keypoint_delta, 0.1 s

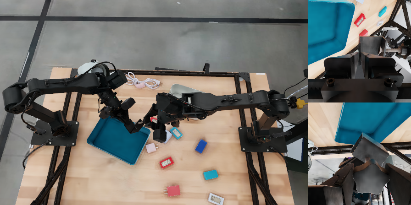R -29 799 292, -72 69 2, -7 -4 -100, 36. L -115 851 306, 54 57 -62, 72 -69 -1, 4. Camera 1039, 0 91 42, 100 0 0

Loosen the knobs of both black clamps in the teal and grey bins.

R502501500502499525501501476 L500500500497503500503497500
